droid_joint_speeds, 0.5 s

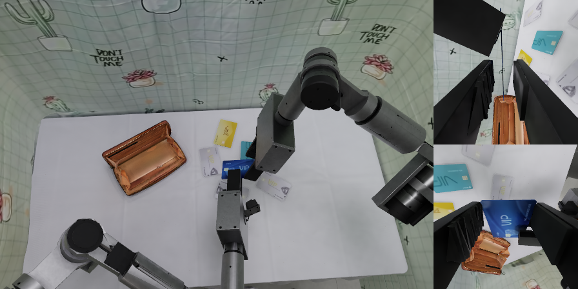R joints -24 83 -123 83 63 -103 -8, 415 -81 169, -23 29 -93, -95 16 28, 53. L joints 7 105 13 -82 -5 108 -42, 387 -39 154, 94 -11 -33, -35 -17 -92, 21. Camera 190 14 832, 39 -2 -92, -5 -100 0

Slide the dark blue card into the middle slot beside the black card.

[0.00, 0.00, 0.00, 0.00, 0.00, 0.00, 0.00, 0.33, -0.03, 0.00, 0.02, 0.00, -0.05, -0.01, -0.01, 0.86]
